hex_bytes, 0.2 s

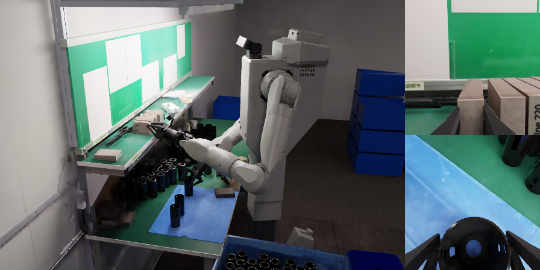R -79 948 1829, -63 70 -35, -49 0 87, 66. L -264 592 1761, -91 -33 25, 26 1 97, 20. Camera 1029, 0 34 94, 100 0 0

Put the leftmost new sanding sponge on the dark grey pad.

80C80C7FD7FA7FA7F244F7FD8047FE800800800DC9
